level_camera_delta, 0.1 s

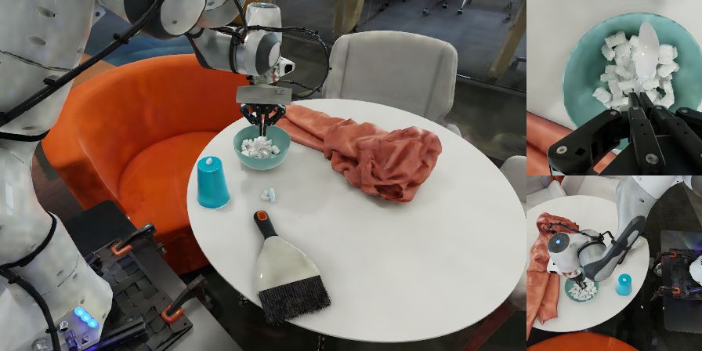R -4 602 856, -1 100 -1, -100 -1 8, 6. Camera 701, 0 67 74, 100 1 0

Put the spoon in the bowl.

R500518505502500499494
